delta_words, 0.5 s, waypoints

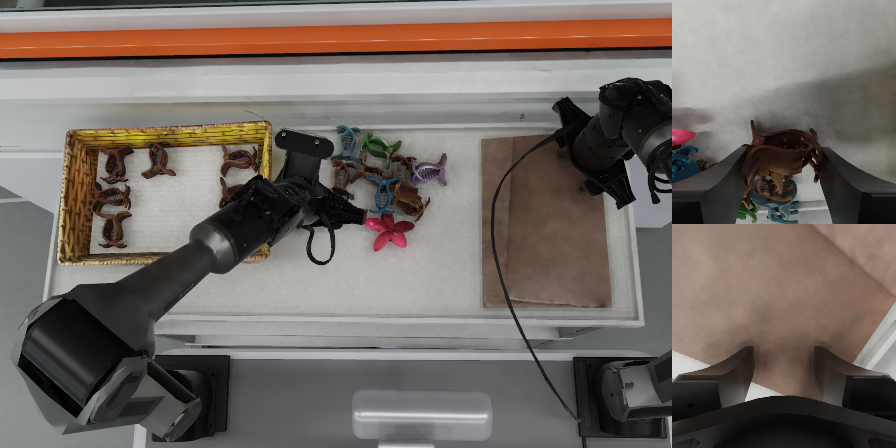R 265 906 312, -2 100 4, -46 -5 89, 51. L -102 885 269, 17 93 33, -95 7 29, 50. Camera 846, -9 96 25, 100 9 0

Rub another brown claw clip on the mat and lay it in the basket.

R right 2 down 4 near 11 tipnear 2 ccw 1 tipright 1 close 1 L down 1 tipaway 0 close 43
